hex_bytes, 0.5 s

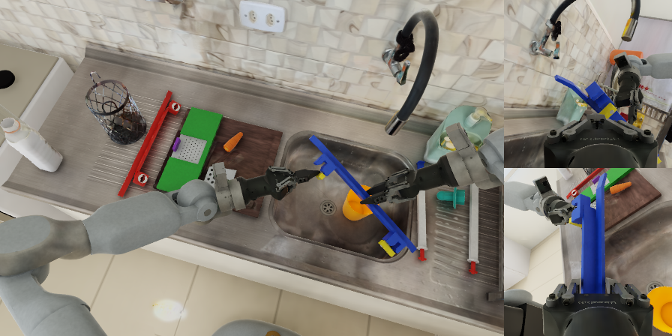R 271 749 263, -77 63 -9, 39 58 72, 38. L 155 730 319, 97 -8 23, 18 -41 -89, 0. Camera 1025, 0 91 41, 100 0 0

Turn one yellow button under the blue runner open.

8067FB7FE807805803FFF7F0805726800800800FEA
